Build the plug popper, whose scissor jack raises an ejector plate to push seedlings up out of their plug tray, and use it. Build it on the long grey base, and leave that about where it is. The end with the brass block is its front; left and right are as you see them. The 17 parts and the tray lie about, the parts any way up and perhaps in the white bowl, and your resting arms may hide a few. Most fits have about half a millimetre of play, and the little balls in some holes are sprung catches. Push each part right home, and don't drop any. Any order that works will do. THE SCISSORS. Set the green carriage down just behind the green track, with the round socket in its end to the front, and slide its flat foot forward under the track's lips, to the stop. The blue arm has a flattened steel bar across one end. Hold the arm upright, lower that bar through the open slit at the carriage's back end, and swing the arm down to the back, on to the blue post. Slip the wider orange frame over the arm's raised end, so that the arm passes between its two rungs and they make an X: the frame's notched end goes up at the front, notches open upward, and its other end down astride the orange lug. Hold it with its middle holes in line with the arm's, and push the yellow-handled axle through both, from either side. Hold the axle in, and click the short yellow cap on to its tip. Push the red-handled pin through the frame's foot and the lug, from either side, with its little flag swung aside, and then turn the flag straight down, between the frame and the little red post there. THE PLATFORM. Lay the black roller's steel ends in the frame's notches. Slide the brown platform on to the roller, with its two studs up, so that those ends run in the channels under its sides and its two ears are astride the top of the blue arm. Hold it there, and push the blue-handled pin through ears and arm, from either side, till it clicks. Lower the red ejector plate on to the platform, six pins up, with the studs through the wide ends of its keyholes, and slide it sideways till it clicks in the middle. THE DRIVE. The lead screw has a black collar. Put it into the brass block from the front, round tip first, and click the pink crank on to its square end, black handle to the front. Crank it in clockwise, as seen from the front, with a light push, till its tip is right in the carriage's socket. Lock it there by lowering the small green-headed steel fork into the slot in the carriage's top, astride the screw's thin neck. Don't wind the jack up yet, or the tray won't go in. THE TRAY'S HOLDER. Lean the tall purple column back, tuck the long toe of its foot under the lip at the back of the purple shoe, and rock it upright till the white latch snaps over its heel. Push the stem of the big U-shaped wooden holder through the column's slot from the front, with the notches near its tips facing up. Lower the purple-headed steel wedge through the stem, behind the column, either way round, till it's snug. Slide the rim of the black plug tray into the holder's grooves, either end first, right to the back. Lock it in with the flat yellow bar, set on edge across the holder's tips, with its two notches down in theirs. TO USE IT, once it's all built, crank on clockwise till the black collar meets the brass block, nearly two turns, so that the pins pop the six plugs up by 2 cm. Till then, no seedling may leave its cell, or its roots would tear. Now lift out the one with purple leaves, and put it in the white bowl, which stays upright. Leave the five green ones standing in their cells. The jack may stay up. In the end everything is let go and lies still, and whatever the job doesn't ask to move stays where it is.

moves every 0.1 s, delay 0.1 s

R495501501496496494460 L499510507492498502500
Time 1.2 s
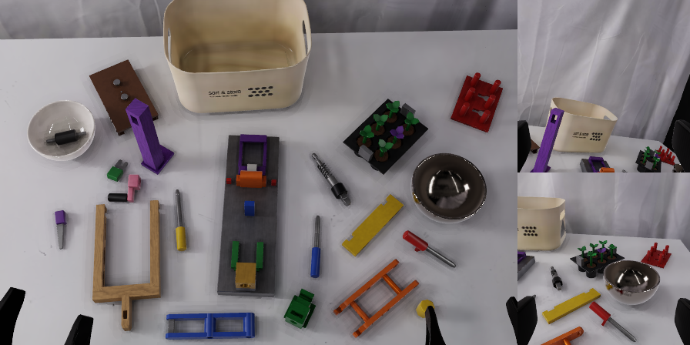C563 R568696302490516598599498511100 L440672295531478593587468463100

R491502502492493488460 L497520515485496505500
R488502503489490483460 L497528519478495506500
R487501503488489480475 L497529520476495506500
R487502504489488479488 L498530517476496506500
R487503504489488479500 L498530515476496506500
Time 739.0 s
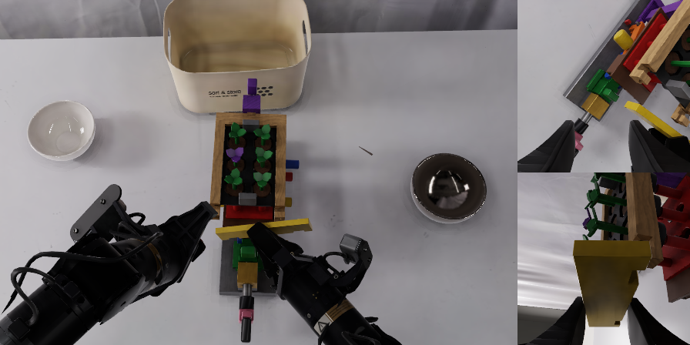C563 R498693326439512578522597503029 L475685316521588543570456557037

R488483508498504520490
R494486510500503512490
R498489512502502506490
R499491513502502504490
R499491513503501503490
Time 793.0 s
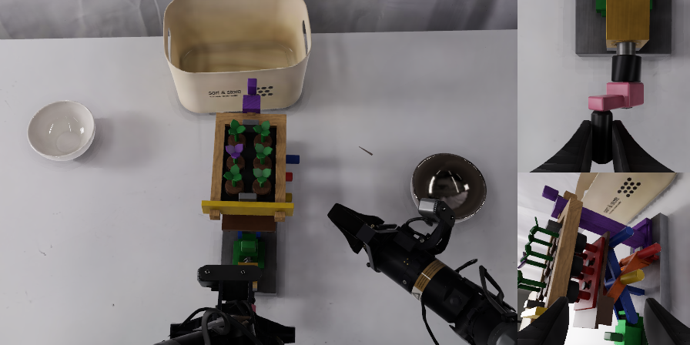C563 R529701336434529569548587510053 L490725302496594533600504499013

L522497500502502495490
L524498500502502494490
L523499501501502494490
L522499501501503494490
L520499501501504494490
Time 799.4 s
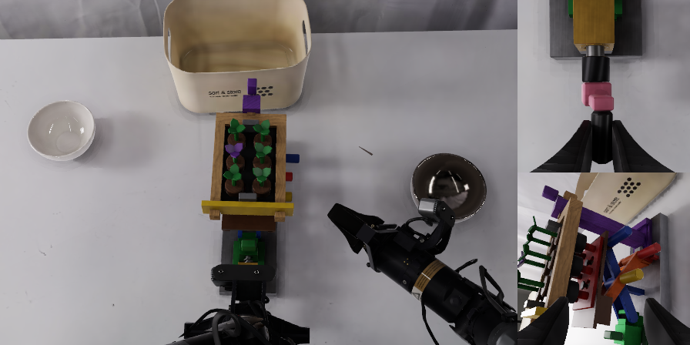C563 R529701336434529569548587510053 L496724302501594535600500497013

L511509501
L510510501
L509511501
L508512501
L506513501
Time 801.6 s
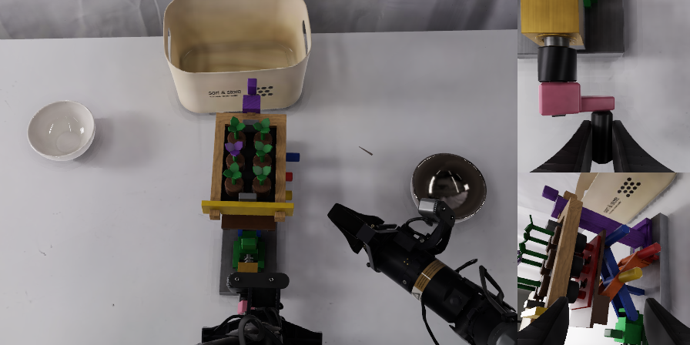C563 R529701336434529569548587510053 L501733302503594535600499496013

L498506500
L498504500
L499502500
hold
L498504500
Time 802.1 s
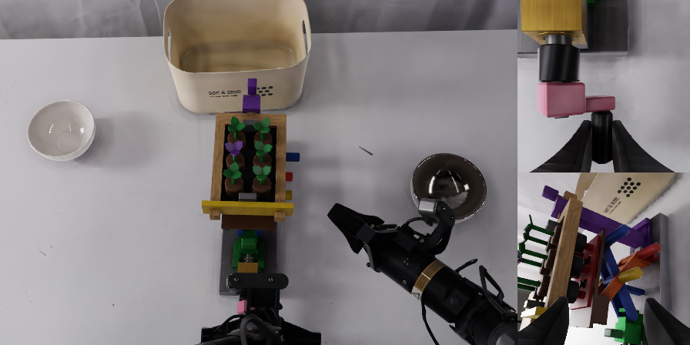C563 R529701336434529569548587510053 L500734302502594535600500496013

L496506500
L494507500
L493508500
L492508500
L491507500
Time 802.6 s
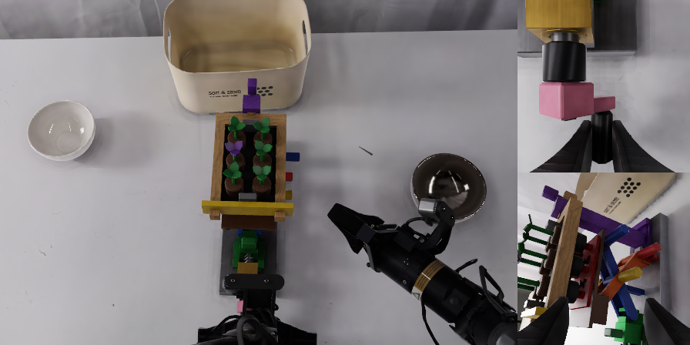C563 R529701336434529569548587510053 L499736303502594535600499496013

L491506500
L491505500
L490504500
L489504500
L487503500
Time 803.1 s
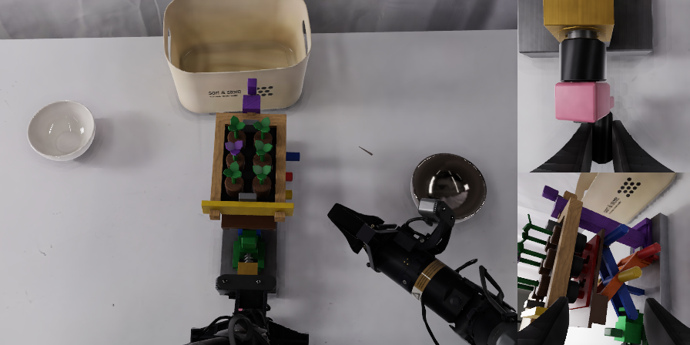C563 R529701336434529569548587510053 L496737303503593535600499496013

L486502501
L485501501
L484500501
L484498501
L484497501500498503490
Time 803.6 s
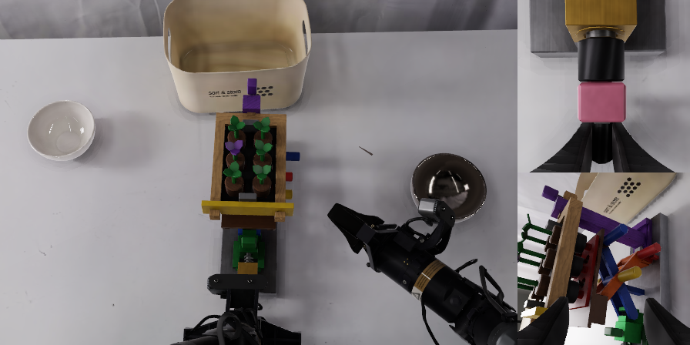C563 R529701336434529569548587510053 L494738303505594535600497496013

L487497501
L487496501
L486494501
L488495501
L490496500
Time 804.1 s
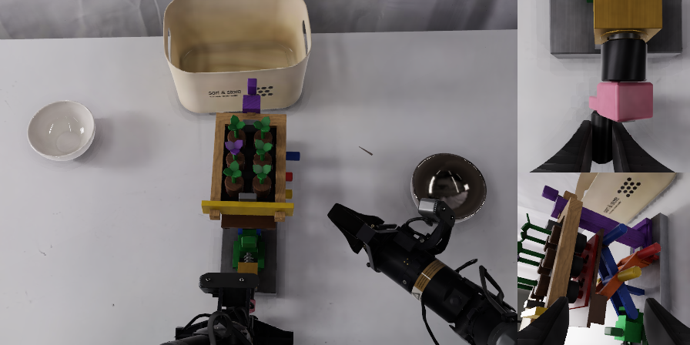C563 R529701336434529569548587510053 L491737303504594535600497496013

L492496500
L493497500
L493497500
L493497500
L493497500
L493497500
L493497500
L494497500
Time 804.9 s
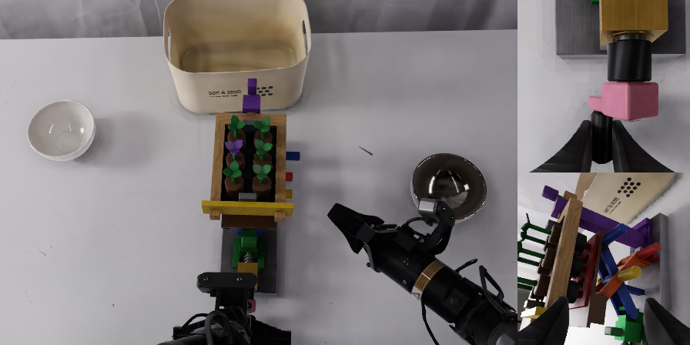C563 R529701336434529569548587510053 L490736304503594535600498496013

L495498500
L497499500
L498500500
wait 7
L497497500
L495495501
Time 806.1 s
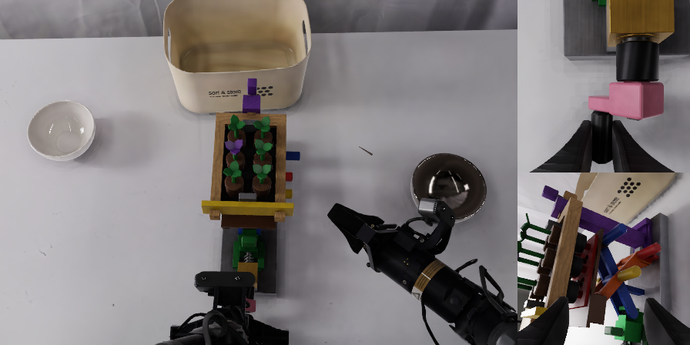C563 R529701336434529569548587510053 L489736304502593535600499497013

L494493501
L494492501
L495491501
L496490501
L498490501
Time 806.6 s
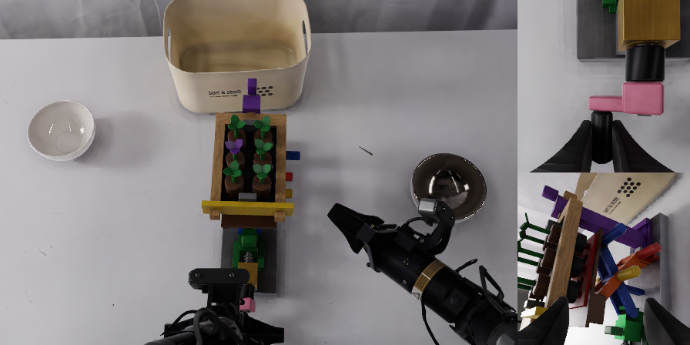C563 R529701336434529569548587510053 L488733304502594535600499497013

L499490501
L501489501
L502489501
L503488501
L505488501
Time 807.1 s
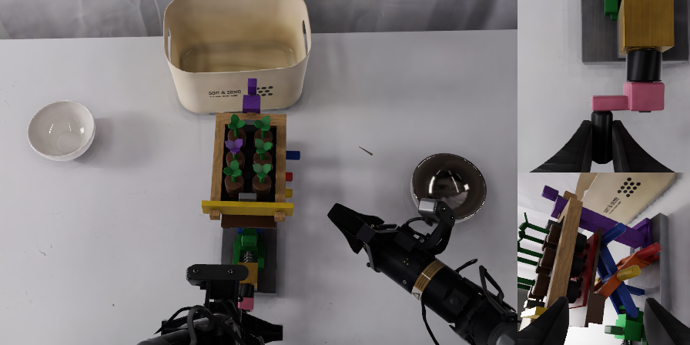C563 R529701336434529569548587510053 L487730304502594535600500497013

L504490501
L504492501
L504494501
L503494501
L503494501
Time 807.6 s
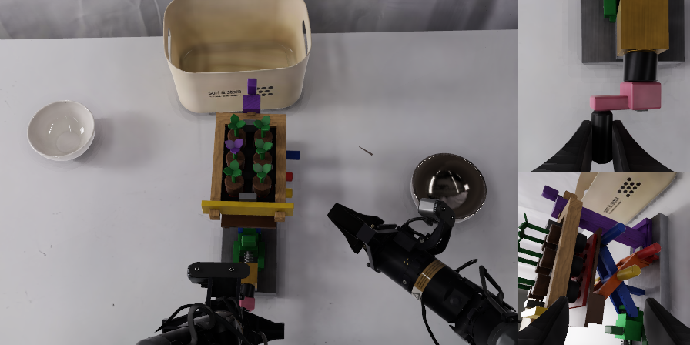C563 R529701336434529569548587510053 L487728304501594534600500497013

L503494501
L503494501
L503494501
L503495501
L503495501
L502496501
L502496501
L502496501
L502496501
L502496501
L502497501
L502497502
L502497502
L501497501
L502497501
L502497501
L501497501
L501497501
L501498501
L502498501
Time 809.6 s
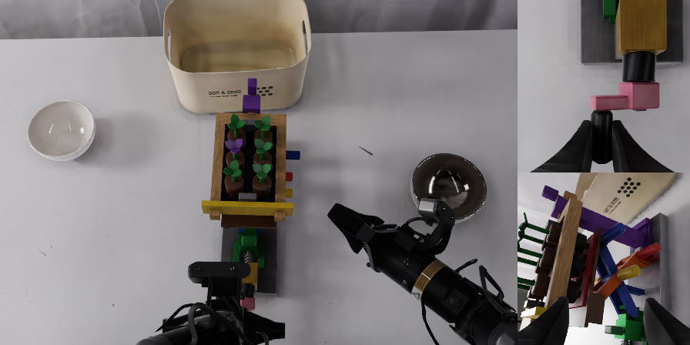C563 R529701336434529569548587510053 L488728304501594534600500497013

L503495501
L503493501
L505491501
L507490502
L507491502
L507491501
L506491501501500497490
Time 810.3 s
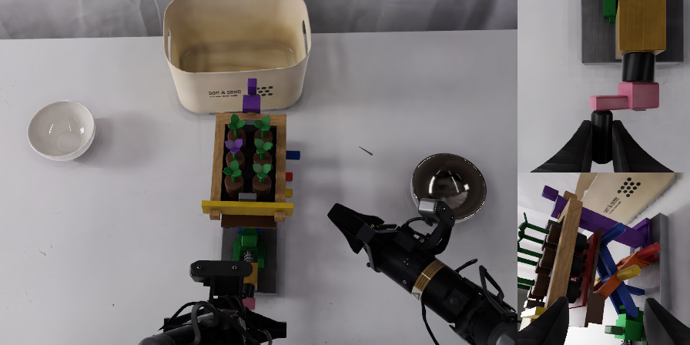C563 R529701336434529569548587510053 L488728304499594533600502497013

L506491502501500497490
L506491501501500497490
L507491502501500497490
L507491502501500497490
L506491502501500497490
L506492501501500497490
L507492501501500497490
L507491502501500497490
L506491502501500497490
L506492502502500497490
L505494501502500497490
L503496501501500497490
L501499501501500497490
L500501500502500497490
L500502500502500497490
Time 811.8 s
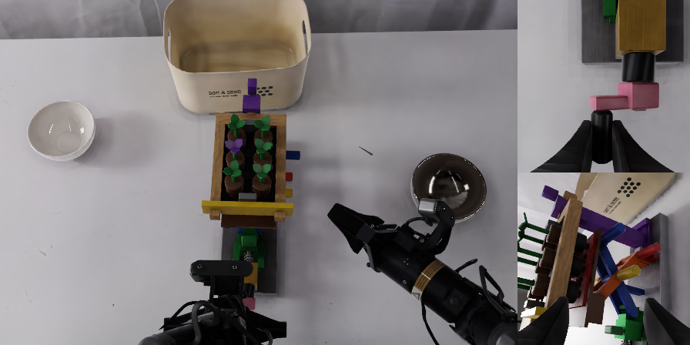C563 R529701336434529569548587510053 L488727304499594533600502497013

hold
hold
hold
hold
L499500500500500499522
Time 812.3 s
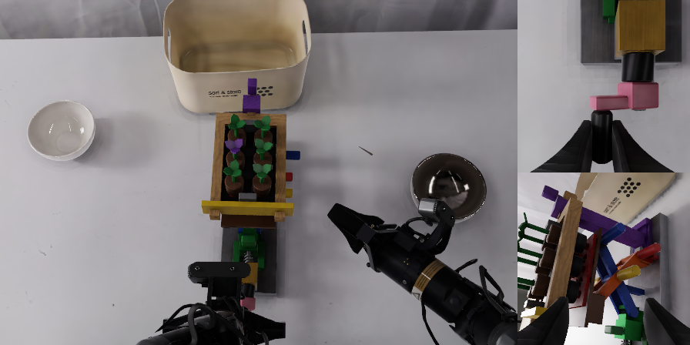C563 R529701336434529569548587510053 L488728304501594534600500498013

L499500500500501499522
L500501500500501500517
L503505500
L504506500
L504506500
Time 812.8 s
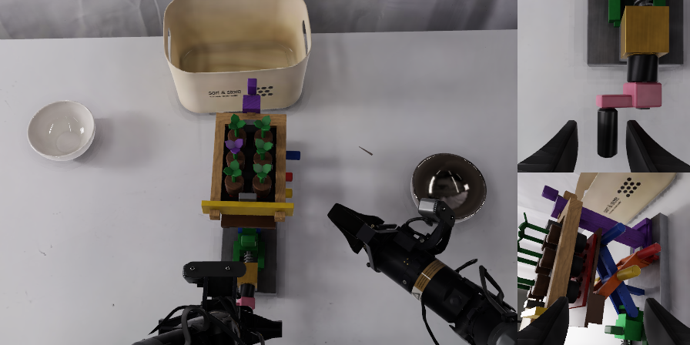C563 R529701336434529569548587510053 L487726304501593536600500499034

L505506499
L505506500
L505506500
L505506500
L505506500
L505506500
L505506500
L504505500
L504503500
L504502500
